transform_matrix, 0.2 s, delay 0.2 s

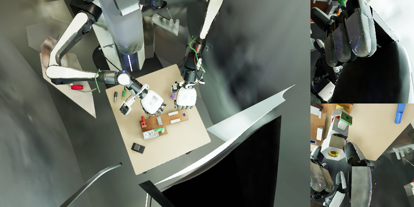R 412 -4 141, -25 54 -81, -90 -43 -1, 36, tips 43 104 66, 46 42 73, 22 75 5, 35 74 -9, 46 75 -28. L 410 116 126, -38 -69 -62, 92 -28 -26, 34, tips 38 -104 73, 39 -44 75, 22 -73 14, 36 -74 -2, 51 -73 -16. Camera 766 -135 1452, -26 10 -96, 37 93 0
right matrix: 0.348 -0.904 -0.248 0.412 -0.728 -0.427 0.536 -0.004 -0.590 -0.005 -0.807 0.141; gripper: 0.036; thumb: 0.043 0.104 0.066; index: 0.046 0.042 0.073; middle: 0.022 0.075 0.005; ring: 0.035 0.074 -0.009; little: 0.046 0.075 -0.028
left matrix: -0.004 0.924 -0.382 0.410 0.671 -0.281 -0.686 0.116 -0.742 -0.259 -0.619 0.126; gripper: 0.034; thumb: 0.038 -0.104 0.073; index: 0.039 -0.044 0.075; middle: 0.022 -0.073 0.014; ring: 0.036 -0.074 -0.002; little: 0.051 -0.073 -0.016

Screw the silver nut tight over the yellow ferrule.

right matrix: 0.351 -0.901 -0.255 0.410 -0.723 -0.434 0.537 -0.010 -0.595 -0.004 -0.804 0.168; gripper: 0.050; thumb: 0.043 0.108 0.067; index: 0.046 0.039 0.074
left matrix: -0.006 0.924 -0.382 0.410 0.670 -0.280 -0.688 0.116 -0.743 -0.259 -0.617 0.126; gripper: 0.039; thumb: 0.038 -0.103 0.073; index: 0.039 -0.045 0.075
